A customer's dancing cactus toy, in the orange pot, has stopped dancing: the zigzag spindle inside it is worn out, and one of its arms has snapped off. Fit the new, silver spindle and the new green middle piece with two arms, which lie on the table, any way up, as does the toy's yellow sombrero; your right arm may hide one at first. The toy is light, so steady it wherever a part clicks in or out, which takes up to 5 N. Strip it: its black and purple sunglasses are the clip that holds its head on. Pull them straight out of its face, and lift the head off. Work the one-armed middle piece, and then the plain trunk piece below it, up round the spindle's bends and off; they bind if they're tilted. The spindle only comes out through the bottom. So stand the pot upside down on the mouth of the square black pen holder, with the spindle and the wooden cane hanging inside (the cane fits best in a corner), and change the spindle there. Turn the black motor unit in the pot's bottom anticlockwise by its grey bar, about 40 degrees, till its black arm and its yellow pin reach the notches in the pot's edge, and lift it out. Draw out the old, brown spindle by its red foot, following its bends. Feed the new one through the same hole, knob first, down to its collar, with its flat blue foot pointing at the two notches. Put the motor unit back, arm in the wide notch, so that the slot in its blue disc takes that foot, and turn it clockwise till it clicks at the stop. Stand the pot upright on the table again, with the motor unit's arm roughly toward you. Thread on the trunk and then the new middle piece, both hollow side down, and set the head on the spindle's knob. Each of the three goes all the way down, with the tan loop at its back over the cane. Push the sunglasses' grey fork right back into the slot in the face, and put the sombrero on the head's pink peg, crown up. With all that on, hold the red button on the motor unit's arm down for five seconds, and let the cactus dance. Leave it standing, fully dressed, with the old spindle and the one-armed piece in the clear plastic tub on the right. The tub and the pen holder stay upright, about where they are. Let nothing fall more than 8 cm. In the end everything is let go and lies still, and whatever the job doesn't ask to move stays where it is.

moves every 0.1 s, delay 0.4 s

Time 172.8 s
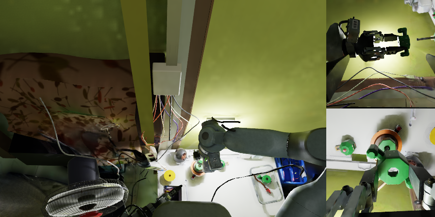C560 R542783345498599511401500485039e607653308 L520766313581499559496600507097e386737224

R500508500 L500501499479500485500
R501508500 L500500498479500484500
R501505500 L500501499487500491500
R501502500 L500502500478500484500
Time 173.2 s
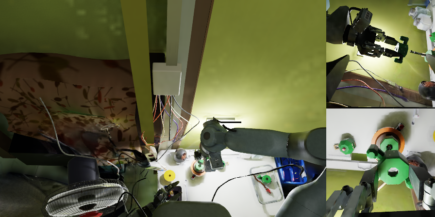C560 R543786346497599511401499484039e608655309 L519766314580498560521594474097e386737223

L500501500462500472500
L500501499457500468500
L500500499458500469500
L500501499476501483500
